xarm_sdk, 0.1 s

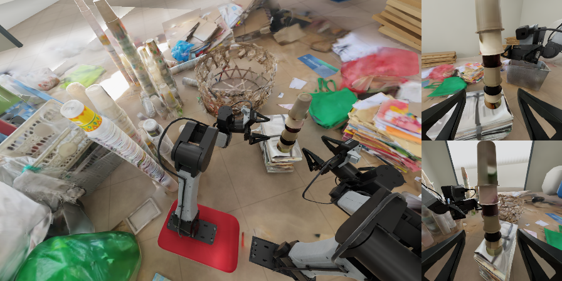R 379 -214 411, 69 73 -1, 73 -69 -2, 88. L 439 -43 381, 13 -99 0, -99 -13 0, 88. Camera 42 0 948, 44 26 -86, 29 -95 -14
right.set_servo_cartesian([378.6, -213.6, 411.1, -105.5, -88.5, -28.0])
right.set_gripper_position(764)
left.set_servo_cartesian([438.6, -42.9, 381.0, 109.5, -89.8, -12.1])
left.set_gripper_position(766)

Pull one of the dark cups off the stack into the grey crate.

right.set_servo_cartesian([410.6, -191.2, 416.6, -91.9, -89.5, -31.6])
right.set_gripper_position(722)
left.set_servo_cartesian([448.7, -75.4, 380.9, 94.7, -88.8, -6.8])
left.set_gripper_position(763)
